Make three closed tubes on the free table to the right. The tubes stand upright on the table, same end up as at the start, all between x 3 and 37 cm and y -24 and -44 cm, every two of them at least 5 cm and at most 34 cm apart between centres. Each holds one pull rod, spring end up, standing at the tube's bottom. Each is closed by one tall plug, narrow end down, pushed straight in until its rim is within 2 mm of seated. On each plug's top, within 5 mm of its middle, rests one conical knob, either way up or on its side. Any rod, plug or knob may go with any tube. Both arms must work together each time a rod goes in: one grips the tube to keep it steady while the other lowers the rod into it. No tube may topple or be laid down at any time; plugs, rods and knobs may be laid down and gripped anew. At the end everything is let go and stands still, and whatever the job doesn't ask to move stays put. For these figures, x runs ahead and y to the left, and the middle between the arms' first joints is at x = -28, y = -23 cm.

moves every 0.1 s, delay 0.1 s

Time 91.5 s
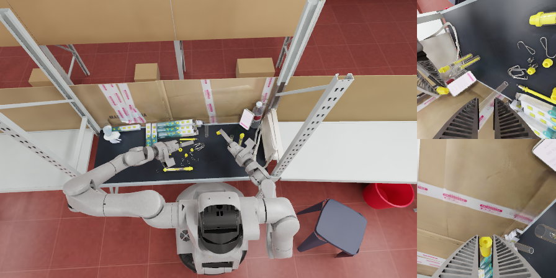C562 R522809428450521584545589505022e567796272 L476821415567556548430569518026e382716321

R524507500498502480500 L493516495499507518500
R523507500498503480500e507501504 L493516495500507519500
R523505501498503480500e506502506 L493517494500506519500
R520504502498502482500 L494517494500507519500
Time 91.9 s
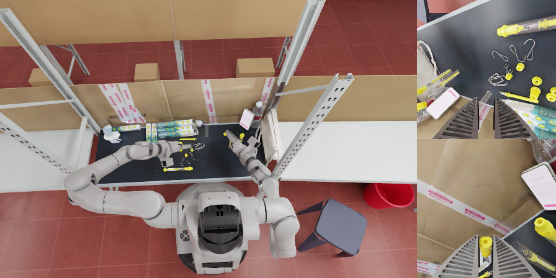C562 R532813428462535585568573500022e571796272 L472829413553574541416549522026e384712325

R517503502499501483500 L494517494499507518500
R511502501500501488500 L494517494499507518500
R506501501500500492500 L493518494499507519500
R503501500499500496500 L494518494499507519500
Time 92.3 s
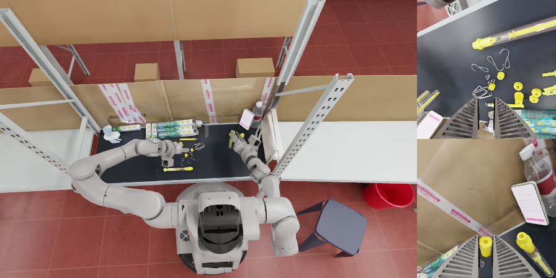C562 R538814429471542586581559498022e573796274 L468836411535586536408526528026e388709335

R500500500 L494518494499507518500
R498499500 L497519496500505514500
R497499500 L499518498500504509500
R498500500 L501515500499502506500
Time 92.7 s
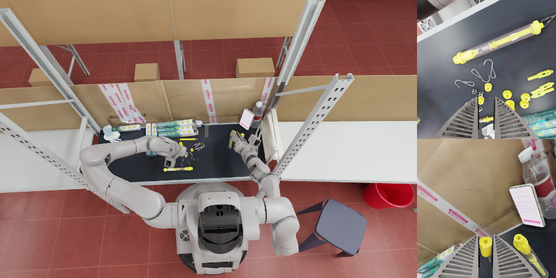C562 R539814429473543586582557497022e574797275 L465844409518593533406506535026e396707347

R498500500 L500512501499501505500
R498500500 L501509501500501504500
L501507501
L502505502
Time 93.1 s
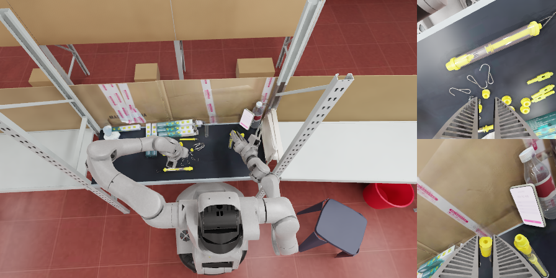C562 R539814429473544586583556498022e573797275 L465848409512594531407500537026e401708352

L502505503
L503505504
L503505503
L503504503
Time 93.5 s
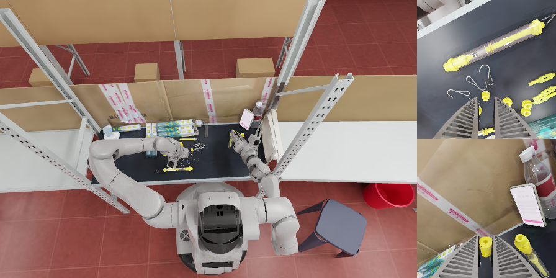C562 R539814429473544586582557498022e573797275 L465850409511594531407499536026e402709353

L502502502
L502500501
L502499501
L502499501
L502499501
L502499501
hold
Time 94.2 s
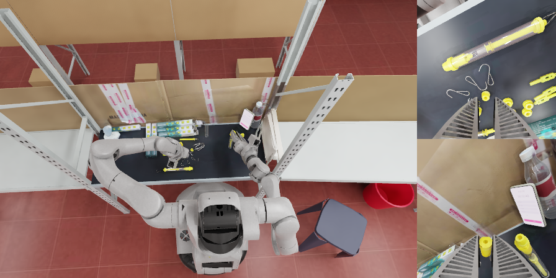C562 R539814429473544586582557498022e573797275 L465851410512594531407499536026e402710354

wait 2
R500502500
R500504499
R501504500499500501500
R504505500
